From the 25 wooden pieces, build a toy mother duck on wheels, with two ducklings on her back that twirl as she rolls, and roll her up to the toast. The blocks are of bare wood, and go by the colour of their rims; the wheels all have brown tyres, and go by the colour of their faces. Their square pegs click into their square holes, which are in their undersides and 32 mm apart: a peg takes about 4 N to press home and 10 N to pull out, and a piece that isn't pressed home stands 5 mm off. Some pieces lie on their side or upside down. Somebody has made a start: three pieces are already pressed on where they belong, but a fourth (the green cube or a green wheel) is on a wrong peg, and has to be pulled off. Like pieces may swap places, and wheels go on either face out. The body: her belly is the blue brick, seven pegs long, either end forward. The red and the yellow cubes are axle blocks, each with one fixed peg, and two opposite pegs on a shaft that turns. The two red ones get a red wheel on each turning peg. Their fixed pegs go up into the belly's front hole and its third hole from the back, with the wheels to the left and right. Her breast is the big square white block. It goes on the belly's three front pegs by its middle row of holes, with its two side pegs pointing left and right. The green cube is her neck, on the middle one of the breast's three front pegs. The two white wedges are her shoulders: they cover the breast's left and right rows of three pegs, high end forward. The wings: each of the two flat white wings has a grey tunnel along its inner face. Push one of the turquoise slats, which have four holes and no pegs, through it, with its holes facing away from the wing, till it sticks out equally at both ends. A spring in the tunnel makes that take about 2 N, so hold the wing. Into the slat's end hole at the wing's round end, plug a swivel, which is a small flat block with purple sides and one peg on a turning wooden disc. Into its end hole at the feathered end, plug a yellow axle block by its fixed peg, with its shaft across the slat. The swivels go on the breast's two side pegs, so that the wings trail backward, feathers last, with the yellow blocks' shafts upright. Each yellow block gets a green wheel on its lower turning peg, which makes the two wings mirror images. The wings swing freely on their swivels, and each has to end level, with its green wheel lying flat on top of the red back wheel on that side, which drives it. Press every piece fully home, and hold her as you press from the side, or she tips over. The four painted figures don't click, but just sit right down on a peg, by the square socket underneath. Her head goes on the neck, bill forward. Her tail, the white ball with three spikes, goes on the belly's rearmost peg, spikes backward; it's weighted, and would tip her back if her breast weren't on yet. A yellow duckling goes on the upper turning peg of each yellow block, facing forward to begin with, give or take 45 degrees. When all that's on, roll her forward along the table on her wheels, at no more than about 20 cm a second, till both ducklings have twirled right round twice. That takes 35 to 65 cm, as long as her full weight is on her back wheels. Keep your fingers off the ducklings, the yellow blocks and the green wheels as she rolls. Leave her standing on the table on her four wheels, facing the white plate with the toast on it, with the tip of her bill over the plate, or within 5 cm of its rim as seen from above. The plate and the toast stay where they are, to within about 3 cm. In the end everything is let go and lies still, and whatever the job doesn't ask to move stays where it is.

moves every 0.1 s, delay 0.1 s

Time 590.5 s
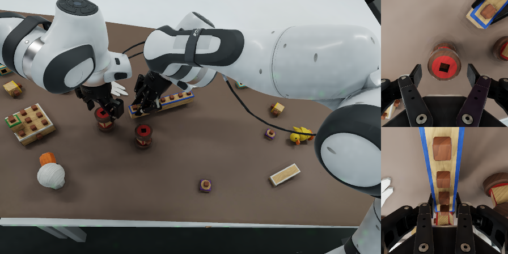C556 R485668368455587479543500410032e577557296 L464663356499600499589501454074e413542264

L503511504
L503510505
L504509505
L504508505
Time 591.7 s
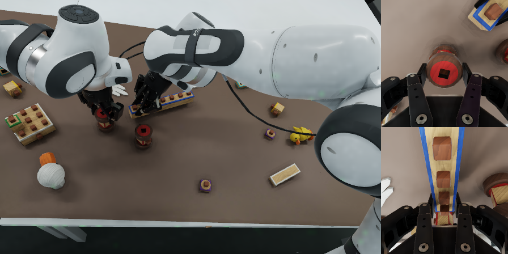C556 R485668368455587479543500410032e577557296 L464666357499600500589501454052e413542266

L501498501499500500460
L500499500499500500460
L500499499499500500460
L499499498
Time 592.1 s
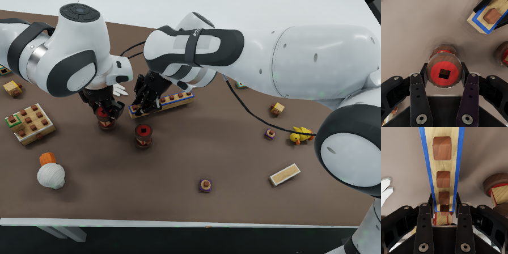C556 R485668368455587479543500410032e577557296 L465666358500600500589500454052e413542267

L499499498
L499499498
L499499499
hold
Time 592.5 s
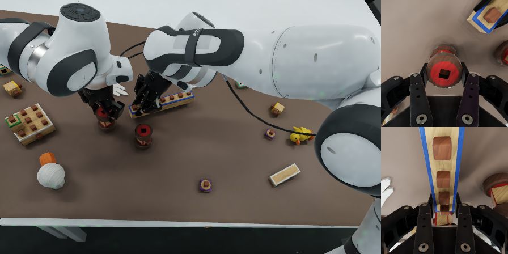C556 R485668368455587479543500410032e577557296 L465666358499600499589500454052e413542267

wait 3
L500495499
L500492499
L499486501500507500490
L498481503500515500490
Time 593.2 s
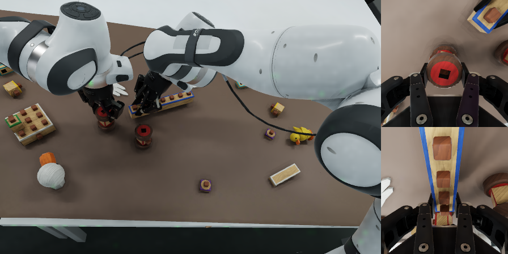C556 R485668368455587479543500410032e577557296 L465665358499600499588500453052e413542267

L495481506500533499490
L492483508500547499490
L490487510500558498490
L490490511500563498490
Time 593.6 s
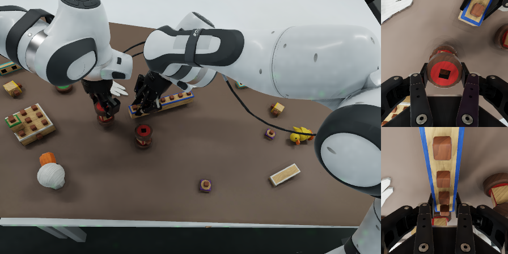C556 R485668368455587479543500410032e577557296 L463661361498600499562500422052e413542267

L491492511500566498490
L492493511500568498490
L493494512500568498490
L494495513500569498490
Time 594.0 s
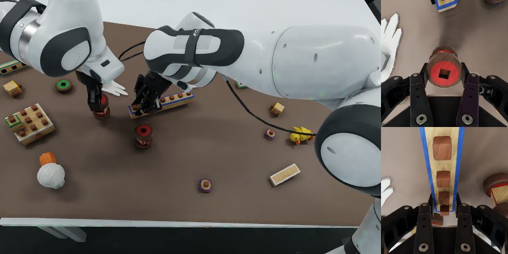C556 R485668368455587479543500410032e577557296 L459659364499600500497500400052e412542267

L494496514500569498490
L494497514499569498490
L495498515499568498490
L495499515499567498490
